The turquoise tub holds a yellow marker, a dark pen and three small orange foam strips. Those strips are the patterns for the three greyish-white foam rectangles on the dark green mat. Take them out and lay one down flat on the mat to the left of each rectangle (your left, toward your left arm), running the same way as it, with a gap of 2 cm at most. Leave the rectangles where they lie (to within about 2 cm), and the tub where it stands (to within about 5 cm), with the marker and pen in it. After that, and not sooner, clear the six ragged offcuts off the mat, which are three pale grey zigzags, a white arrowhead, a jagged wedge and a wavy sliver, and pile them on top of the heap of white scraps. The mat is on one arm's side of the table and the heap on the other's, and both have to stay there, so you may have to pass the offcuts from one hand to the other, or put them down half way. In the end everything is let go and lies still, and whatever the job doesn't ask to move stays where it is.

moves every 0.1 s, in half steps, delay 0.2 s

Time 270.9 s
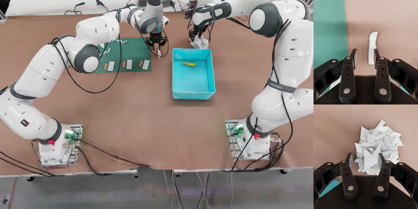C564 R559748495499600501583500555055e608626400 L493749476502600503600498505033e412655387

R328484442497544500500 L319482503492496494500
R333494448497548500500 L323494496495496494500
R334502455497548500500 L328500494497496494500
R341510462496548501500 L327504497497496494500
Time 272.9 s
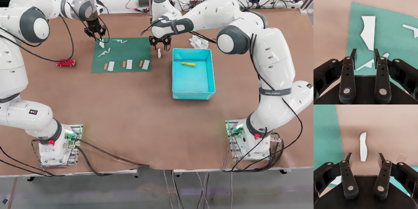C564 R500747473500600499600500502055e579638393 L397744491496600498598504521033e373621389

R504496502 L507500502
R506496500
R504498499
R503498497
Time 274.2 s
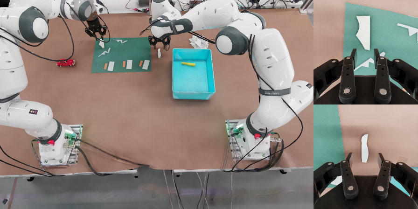C564 R499748474500600499600500503046e578639394 L398744492500600499598500519039e373621389

R497560500 L486572546
R496558504 L493580542501502501500
R496546507 L499576534
R494536508 L502566528
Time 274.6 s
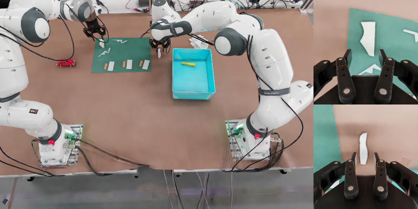C564 R500753473501600498600499503037e577641394 L395748494500600499598500520053e372625392

R494522508 L501548524
R493514510 L501536524
R493510510 L499524523
R493508510 L499516520
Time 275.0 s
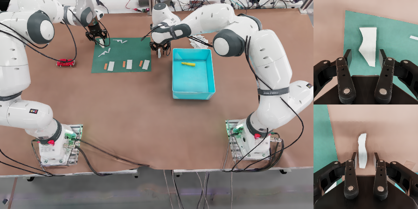C564 R500758472501600498600499503037e577643395 L395757495501600499598499519053e372630395

R493508510 L499514520
R493508510 L499514520
R494510508 L498514518
R497510506 L499514517
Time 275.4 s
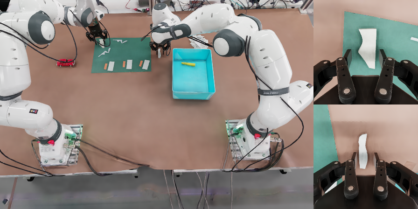C564 R500758473500600498600500503037e577643395 L395758496501600499598499519053e372631395

R497506503 L498514516
R497502503 L498512513
L497506508
R500496503 L497500503
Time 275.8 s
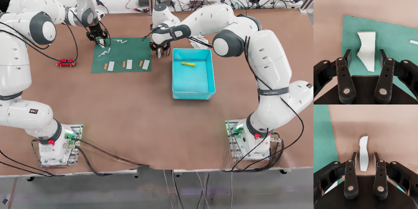C564 R499759473499600499600501503037e577644395 L395759497501600499598499519053e372632396

R500496503 L496496498
R501498504 L494494497
L496494496
L497496494
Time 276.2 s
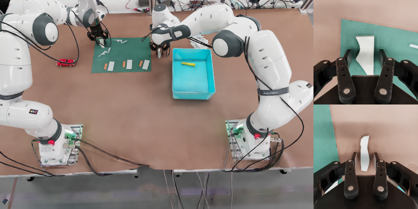C564 R499759473499600499600501503037e576644395 L396760499500600500598500518053e373634397

L499496493
L499496493
L499496493
L499496493
L499496496
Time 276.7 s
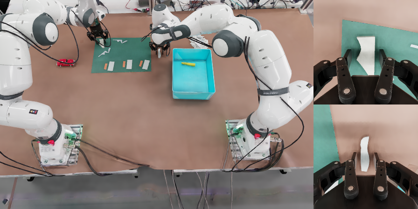C564 R499759474499600500600501503037e576644395 L395760499500600500598500518053e373634397

R501502499499502499463 L499496496499500499460
R501504499499502499463 L499496496499500499460
R501502499499502499464 L500496497500500500460
R499502499500502500481 L500498497501500499464
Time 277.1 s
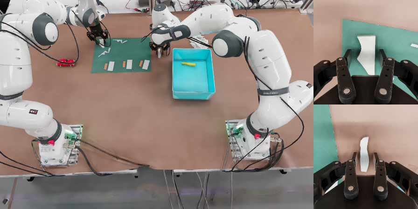C564 R499759474500600500600500503027e576644395 L395760499499600499598501518045e373634397

R499500499500502500483 L500500497501500499468
R499500499500502500483 L500502497501500499468
R499500499500502500483 L500502497501500499468
hold
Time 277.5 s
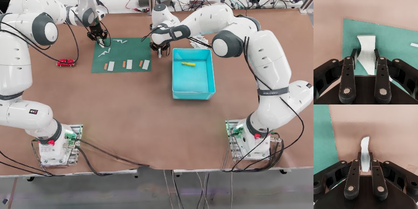C564 R499759474500600499600500503017e576645395 L395759498499600499598501518032e373633397

hold
L503500503
L503500503
hold
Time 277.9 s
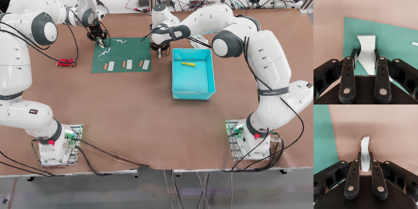C564 R499759474500600500600500502017e576645395 L395759498500600500598501518032e373633396

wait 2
R501480499 L503478500
R501458499 L507456499
R510414502500504500490 L546426490
R518372502499506499490 L580406477497502500490
